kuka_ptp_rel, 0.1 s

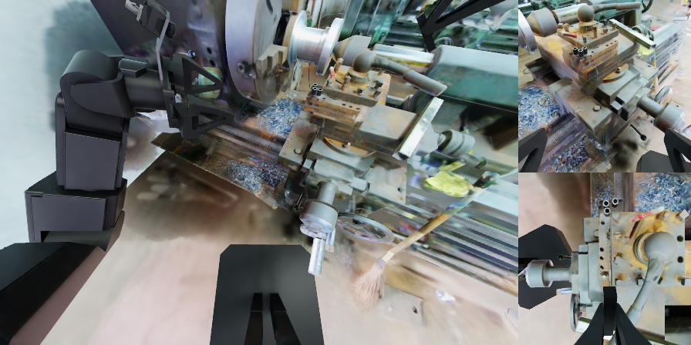R joints -115 59 100 -95 -109 25 77, 547 -247 1282, 19 36 -91, 88 -47 0, 8. L joints 30 -32 -12 118 79 -27 -71, 481 101 1198, 29 -89 -35, -95 -31 -1, 100. Torso joints 16. Base. Camera 220 26 1376, 50 2 -87, 1 -100 -1

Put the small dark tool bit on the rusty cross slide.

R: GRIP(0.0)
L: GRIP(99.5)
SET_base({forward 4.5, left -2.4, turn_left 0.03})
